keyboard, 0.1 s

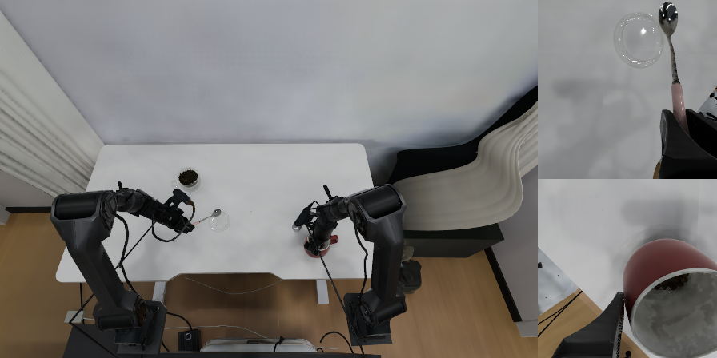R 185 975 338, 1 100 -4, 58 2 81, 89. L -262 936 373, 46 89 2, 70 -35 -63, 11. Camera 1059, 1 86 52, 100 -1 0

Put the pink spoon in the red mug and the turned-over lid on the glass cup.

R> f3 x10 L> x11
